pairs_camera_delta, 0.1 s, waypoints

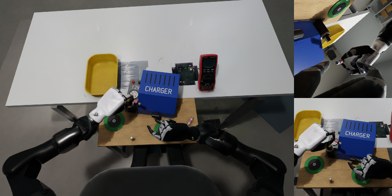R 24 102 711, -79 -38 48, -60 33 -73, 48, tips -5 80 170, -6 148 178, -16 96 119, -34 97 119, -51 98 109. L -59 7 744, 67 -18 72, 40 -72 -56, 11, tips -13 99 168, -14 139 175, 1 103 121, 22 107 121, 38 109 117. Camera 853, -5 -40 -91

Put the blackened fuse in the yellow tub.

R: position x=+3 y=+3 z=+15 rotation rx=-0.6 ry=+8.4 rz=+4.2 grip=+6 thumb thumb_x=+0 thumb_y=+0 thumb_z=+0 index index_x=+0 index_y=+0 index_z=+0 | L: position x=-26 y=-20 z=+29 rotation rx=-5.1 ry=-3.3 rz=-7.6 grip=-11
